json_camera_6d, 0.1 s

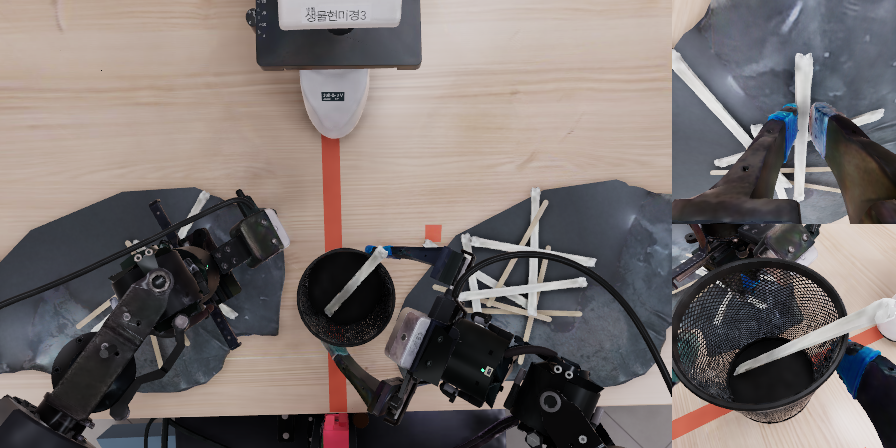R 15 70 577, -83 -37 41, 41 -91 1, 87. L -137 50 683, 3 -1 100, 50 86 -1, 8. Camera 706, 0 -1 -100
{"right": {"position": [0.015, 0.070, 0.577], "rotation": [-0.367, -0.174, -0.914, 0.412, -0.911, 0.008], "gripper": 0.087}, "left": {"position": [-0.137, 0.050, 0.683], "rotation": [0.863, -0.504, -0.033, 0.504, 0.864, -0.005], "gripper": 0.008}}

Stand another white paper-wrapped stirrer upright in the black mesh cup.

{"right": {"position": [0.015, 0.070, 0.577], "rotation": [-0.367, -0.174, -0.914, 0.413, -0.911, 0.007], "gripper": 0.046}, "left": {"position": [-0.137, 0.053, 0.658], "rotation": [0.842, -0.523, -0.132, 0.527, 0.850, -0.003], "gripper": 0.000}}
